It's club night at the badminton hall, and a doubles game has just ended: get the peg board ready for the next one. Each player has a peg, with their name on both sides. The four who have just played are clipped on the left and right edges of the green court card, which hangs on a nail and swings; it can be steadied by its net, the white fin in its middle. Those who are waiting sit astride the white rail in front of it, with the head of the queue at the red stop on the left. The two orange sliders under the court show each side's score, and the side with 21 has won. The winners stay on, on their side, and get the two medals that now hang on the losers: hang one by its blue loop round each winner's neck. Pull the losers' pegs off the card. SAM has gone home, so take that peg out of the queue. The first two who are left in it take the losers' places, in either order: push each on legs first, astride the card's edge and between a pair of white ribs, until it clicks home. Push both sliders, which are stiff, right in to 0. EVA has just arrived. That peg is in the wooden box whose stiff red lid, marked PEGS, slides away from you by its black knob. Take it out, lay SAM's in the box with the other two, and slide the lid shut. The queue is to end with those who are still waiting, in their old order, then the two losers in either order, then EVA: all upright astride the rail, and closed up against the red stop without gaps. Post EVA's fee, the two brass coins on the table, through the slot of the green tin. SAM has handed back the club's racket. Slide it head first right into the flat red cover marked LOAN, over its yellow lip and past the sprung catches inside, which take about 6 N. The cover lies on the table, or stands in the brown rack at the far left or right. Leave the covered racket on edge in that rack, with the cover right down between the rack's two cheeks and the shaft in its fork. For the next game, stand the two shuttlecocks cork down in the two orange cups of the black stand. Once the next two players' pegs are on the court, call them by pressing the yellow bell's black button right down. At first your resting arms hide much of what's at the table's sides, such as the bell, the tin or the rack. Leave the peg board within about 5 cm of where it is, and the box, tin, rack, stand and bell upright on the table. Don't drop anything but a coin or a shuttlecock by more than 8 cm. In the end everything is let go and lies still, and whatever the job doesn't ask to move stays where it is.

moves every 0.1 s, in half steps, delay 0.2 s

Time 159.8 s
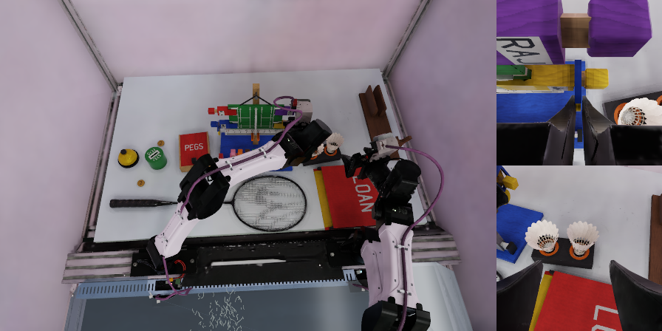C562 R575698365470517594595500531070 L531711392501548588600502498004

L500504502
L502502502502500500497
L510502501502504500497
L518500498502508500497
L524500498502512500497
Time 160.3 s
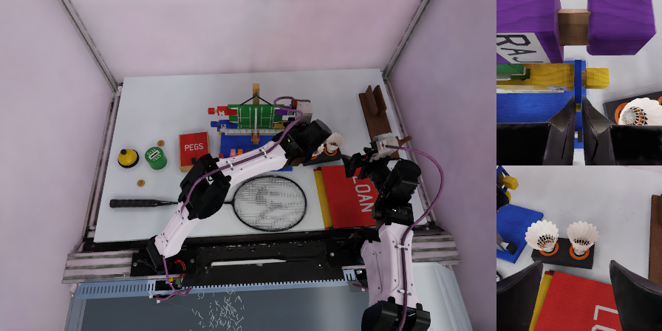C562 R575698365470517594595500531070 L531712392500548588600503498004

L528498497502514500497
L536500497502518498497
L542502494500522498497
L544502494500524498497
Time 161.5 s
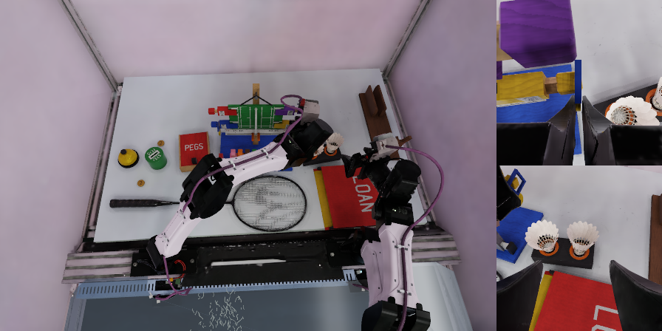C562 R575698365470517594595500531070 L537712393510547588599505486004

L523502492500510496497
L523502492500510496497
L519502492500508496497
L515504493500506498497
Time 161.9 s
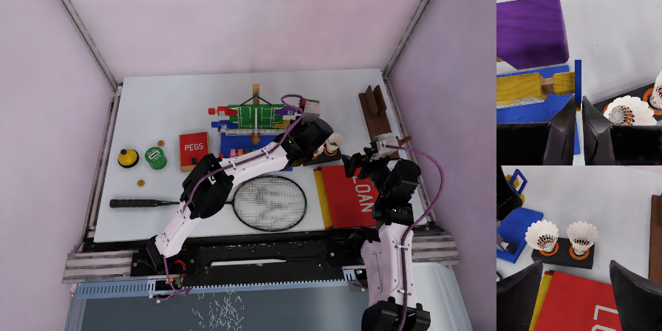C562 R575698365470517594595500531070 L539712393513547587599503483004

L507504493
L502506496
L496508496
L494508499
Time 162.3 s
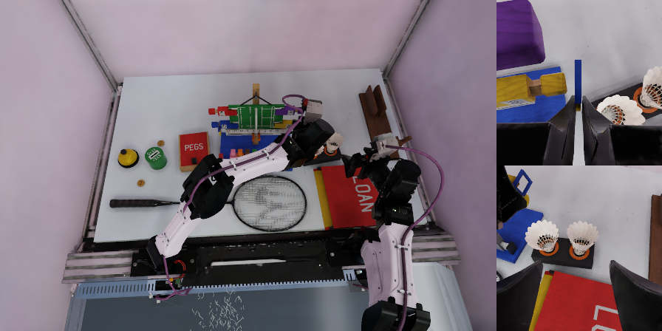C562 R575698365470517594595500531070 L541711392516546587598501481004

L494508499
L494508499
L494506499
L494504501
L496502500
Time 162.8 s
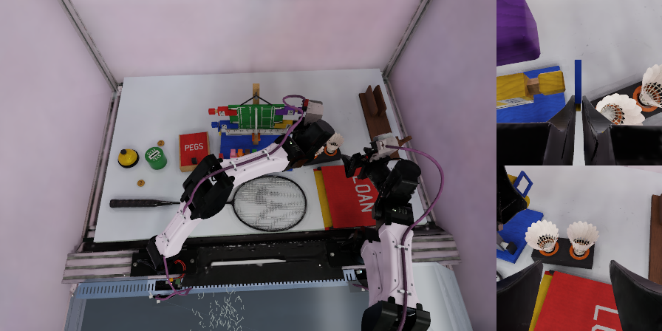C562 R575698365470517594595500531070 L541712392516547587598502481004

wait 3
L498500476
L498500452500494498497
L491498425498494498497
L488478409497494494497
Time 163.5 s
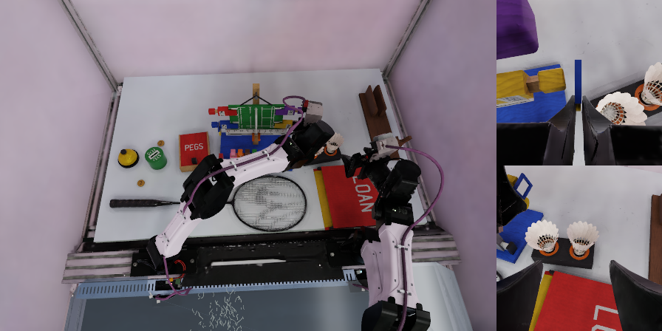C562 R575698365470517594595500531070 L540717388515549586598505480004

L484456431499494490497
L463430443501490488497
L445420451501488486497
L425428445497488492497
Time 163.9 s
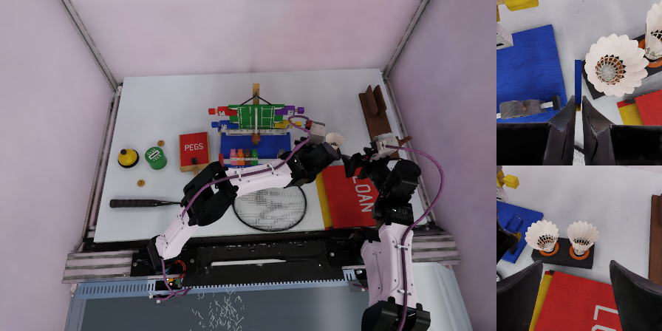C562 R575698365470517594595500531070 L540719375516553584597505478004

L440438457499490494497
L436442462499490492497
L428452464497492494497
L408460464496490496497
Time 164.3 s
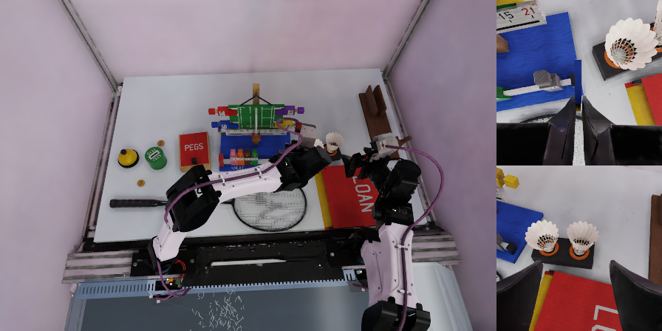C562 R575698365470517594595500531070 L533714370514554583598503481004

L401454473495492494497
L402452481495492490497
L402458487493492491497
L400468499491494491497
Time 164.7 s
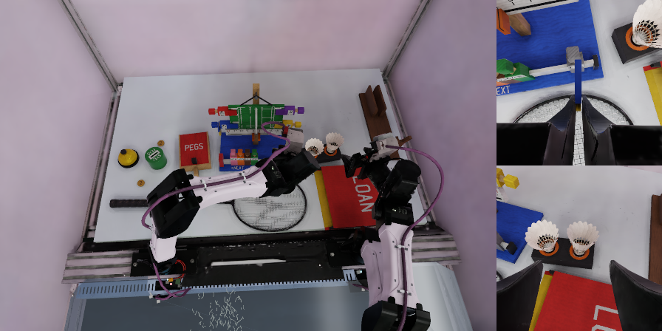C562 R575698365470517594595500531070 L519712364512556582598505483004

L402474503491496493497
L402480503491498495497
L406478507491500495497
L408480508494502497497
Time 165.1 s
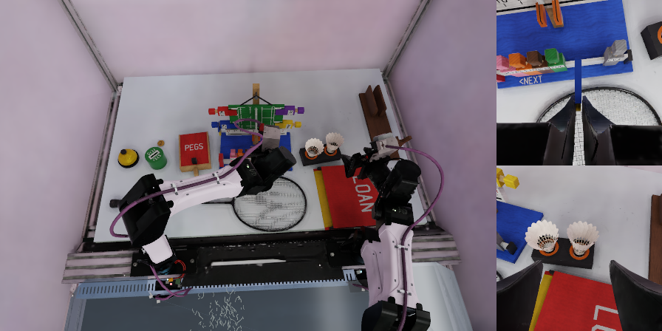C562 R575698365470517594595500531070 L502710365508560580599502488004

L409482510494504497497
L438484506496506498497
L443480509496506496497
L443478513495506494497
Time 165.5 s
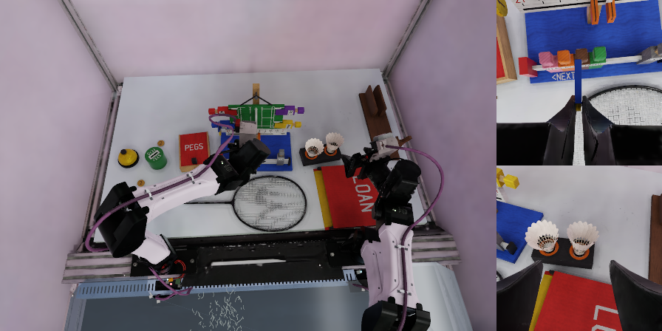C562 R575698365470517594595500531070 L487709367506562578600502490004

L423482515493504495497
L410476522493502495497
L416472522494502497497
L420476521492504497497
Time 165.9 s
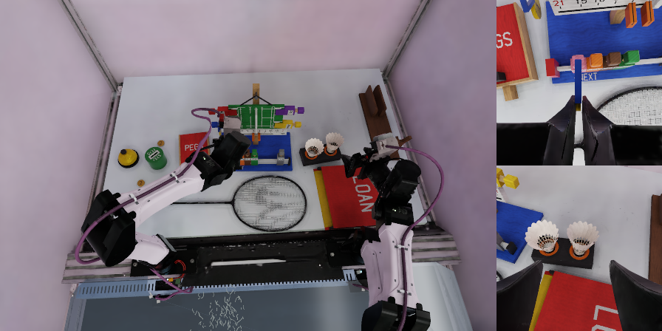C562 R575698365470517594595500531070 L475707371505564576600500493004

L445484509492506499497
L449478517488504499497
L452468525486504499497
L443454539486500499497
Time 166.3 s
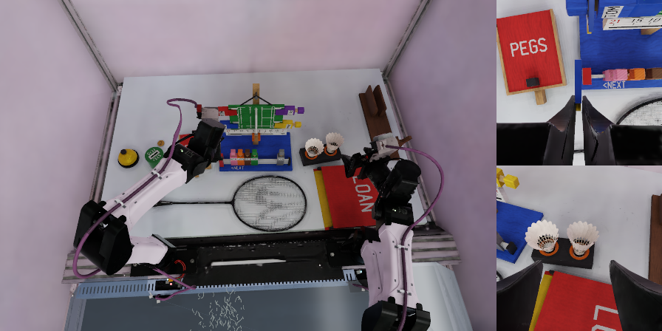C562 R575698365470517594595500531070 L464707374503569573600500496004

L453426577492496497497
L473414595494496497497
L503428574
L520450540498504496497
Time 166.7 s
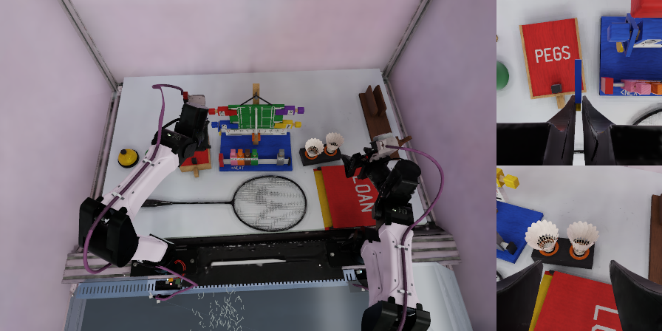C562 R575698365470517594595500531070 L456698387499571570600500501004

L522474504496506498497
L522478496498506498497
L526472504502506496497
L527470508503504494497
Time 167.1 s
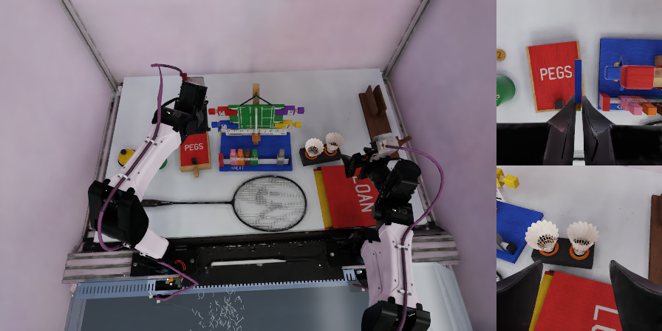C562 R575698365470517594595500531070 L457696389499573568600501501004

L525470508503502494497
L521470508503502494497
L517472506503500494497
L511472505503500494497
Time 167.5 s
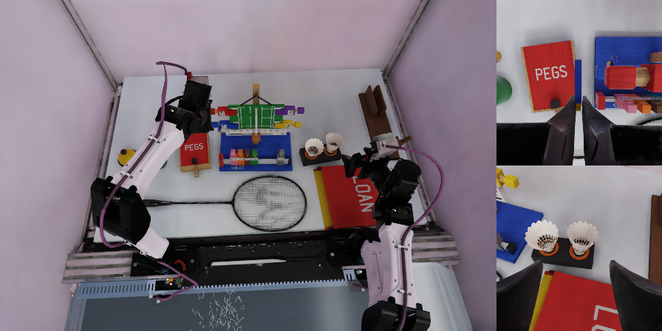C562 R575698365470517594595500531070 L460696390500574568600501499004

L511472505503500494497
L511472505505500493497
L511472505505500493497
L509476505505500493497
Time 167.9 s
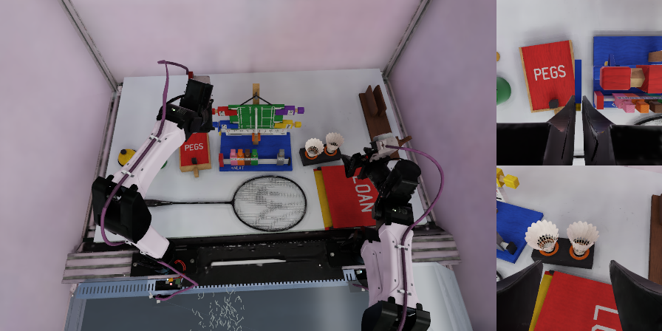C562 R575698365470517594595500531070 L460696390500574567600501499004

L506482501
L504492500
L502496498
hold
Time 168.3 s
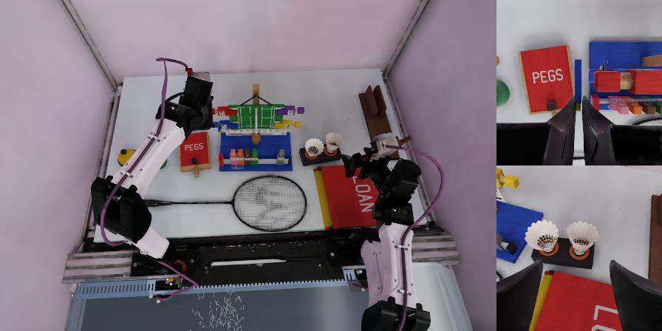C562 R575698365470517594595500531070 L461693391502572569600499499004

hold
hold
L500496498
hold
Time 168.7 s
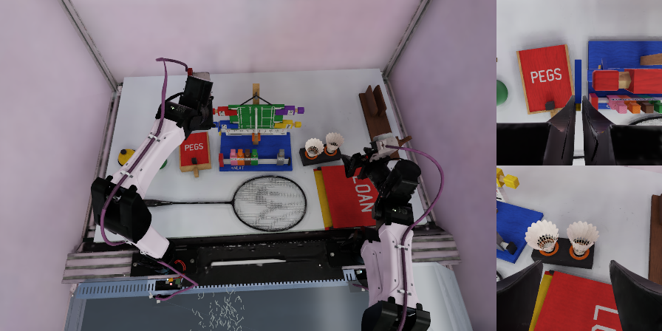C562 R575698365470517594595500531070 L462693391502573569600498498004

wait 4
L500496500
L504494500
L504492500
L506492499
L512492501502502500497
L520494502502504500497
L524496502502506502497
L524496504502506502497
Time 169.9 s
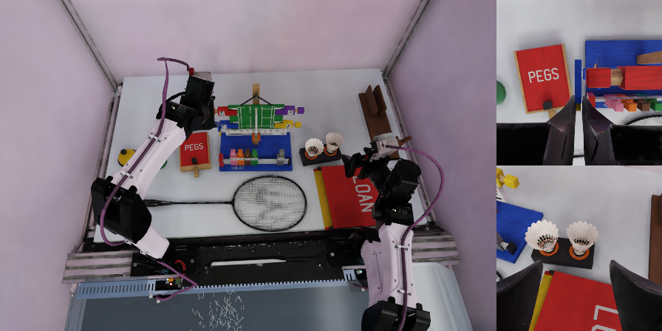C562 R575698365470517594595500531070 L464692390504572569600498497004

L521500506
L517504508500504502497
L517506508
L519510510498504502497
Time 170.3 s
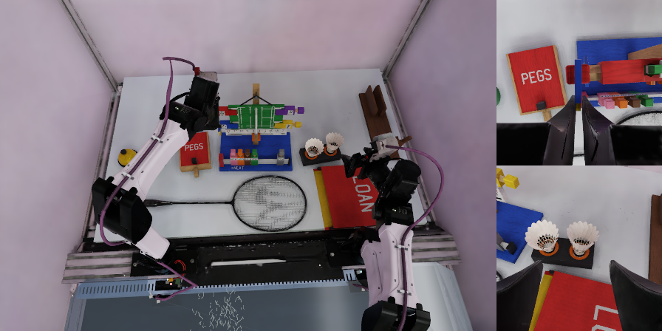C562 R575698365470517594595500531070 L468691389507571570600497493004

L517510510
L513512511
L507516511
L505516510
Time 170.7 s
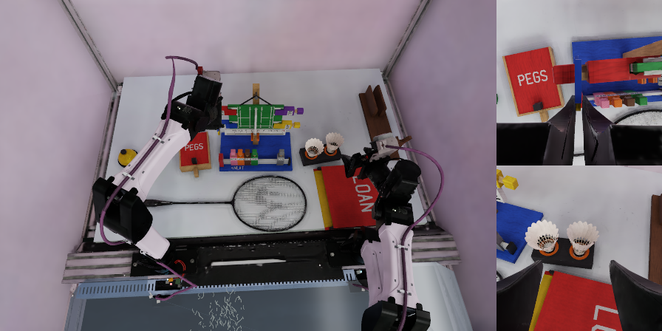C562 R575698365470517594595500531070 L470690389508571570600497492004

L503516510
L503516512
L503516510
L503512506
L500504504
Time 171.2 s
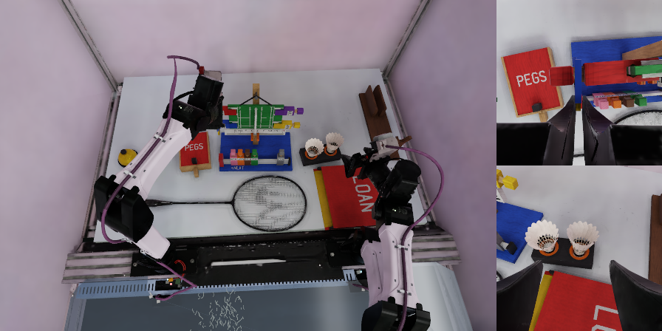C562 R575698365470517594595500531070 L470691390508572569600498492004

hold
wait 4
L498494502507490507497
L494492505513480513497
L499482516527480510497
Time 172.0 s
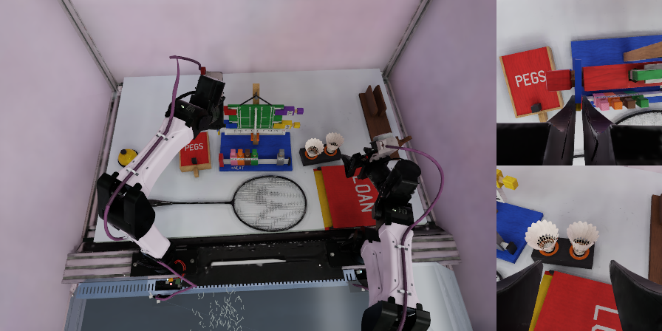C562 R575698365470517594595500531070 L470692390507572569600498492004

L505476530540484500497
L503480530546490496497
L500484520548494494497
L497476514548498494497
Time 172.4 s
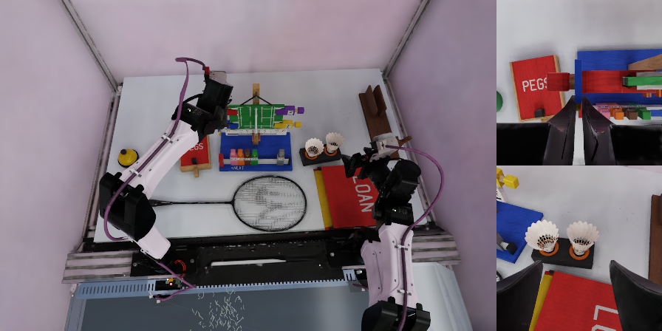C562 R575698365470517594595500531070 L471692393499564577600504498004

L493472513548498496497
L493480509542498496497
L493486507536498499497
L490490503528498499497
